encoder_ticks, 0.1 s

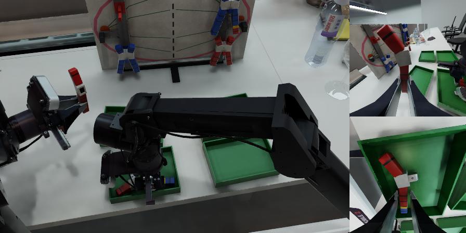R joints 65 138 119 -71 2 -21, 206 114 21, 0 -1 -100, 100 -8 0, 24. L joints 19 92 38 28 80 39, 353 246 147, 47 -88 -9, -87 -45 -19, 16. Camera -148 109 715, 60 -8 -79, -14 -99 0
2782,3615,3403,1236,2069,1811,24,2264,3089,2476,2364,2956,2494,16

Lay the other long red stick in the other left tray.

2782,3613,3407,1230,2069,1814,31,2264,3089,2476,2364,2956,2493,0
